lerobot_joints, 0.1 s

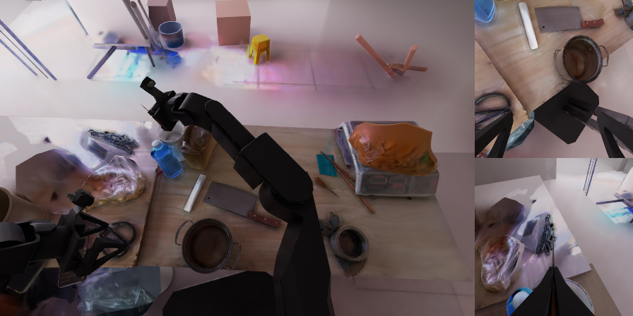R joints -94 10 82 -38 -90 28 35, 810 34 282, 49 75 -44, 84 -55 1, 1. L joints 99 -56 -75 117 120 19 -75, 475 147 261, 6 -53 -84, -71 -62 34, 92. Torso joints 140. Base. Camera 354 -120 745, 46 -12 -88, -24 -97 1
{"right_j1.pos": -93.7, "right_j2.pos": 10.1, "right_j3.pos": 81.9, "right_j4.pos": -38.4, "right_j5.pos": -89.5, "right_j6.pos": 28.4, "right_j7.pos": 35.3, "right_grip.pos": 1, "left_j1.pos": 98.6, "left_j2.pos": -55.8, "left_j3.pos": -75.5, "left_j4.pos": 116.5, "left_j5.pos": 120.1, "left_j6.pos": 19.3, "left_j7.pos": -75.5, "left_grip.pos": 92, "t1.pos": 140.0, "forward.pos": 0.0, "left.pos": 0.0, "turn_left.pos": 0.0}

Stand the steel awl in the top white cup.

{"right_j1.pos": -92.4, "right_j2.pos": 8.8, "right_j3.pos": 81.9, "right_j4.pos": -35.8, "right_j5.pos": -88.3, "right_j6.pos": 29.1, "right_j7.pos": 33.1, "right_grip.pos": 0, "left_j1.pos": 98.6, "left_j2.pos": -55.8, "left_j3.pos": -75.5, "left_j4.pos": 116.5, "left_j5.pos": 120.1, "left_j6.pos": 19.3, "left_j7.pos": -75.5, "left_grip.pos": 91, "t1.pos": 140.0, "forward.pos": 0.0, "left.pos": 0.0, "turn_left.pos": 0.1}
